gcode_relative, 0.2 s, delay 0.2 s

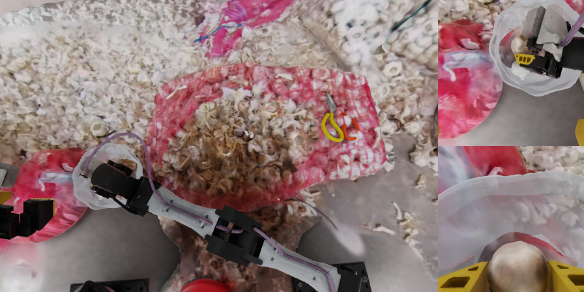R 337 347 70, 41 75 -52, 88 -47 0, 40. L 236 398 276, 48 -11 -87, -21 -98 1, 94. Camera 143 -4 789, 34 -2 -94, -7 -100 0

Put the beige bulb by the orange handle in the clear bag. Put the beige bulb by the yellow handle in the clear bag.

T1 G91 G1 X0.2 Y-0.4 Z0.0 A-0.2 B0.0 C0.1 S54.7
T2 G91 G1 X0.0 Y0.0 Z0.0 A0.0 B0.0 C0.0 S94.0
